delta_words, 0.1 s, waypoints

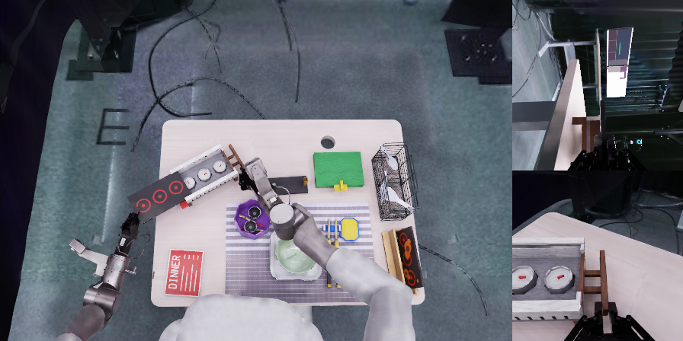R -24 1233 461, -44 48 76, 86 0 50, 8. L -340 1215 322, 25 0 97, 1 -100 0, 6. Camera 1281, 1 94 35, 100 -1 0

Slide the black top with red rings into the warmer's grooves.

R tipaway 0 close 8 L right 20 away 10 ccw 1 close 6
